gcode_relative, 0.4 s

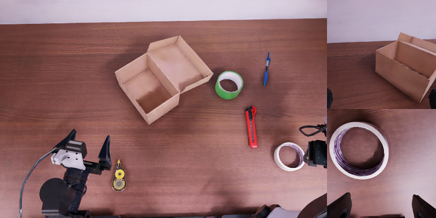R 178 -425 105, 3 4 -100, -20 -98 -4, 61. L 234 215 195, 97 -21 -13, -20 -98 6, 94. Camera 37 11 902, 36 1 -93, -1 -100 -1

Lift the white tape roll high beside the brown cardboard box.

T1 G91 G1 X-0.2 Y-0.7 Z-1.8 A0.1 B0.5 C-0.3 S57.4
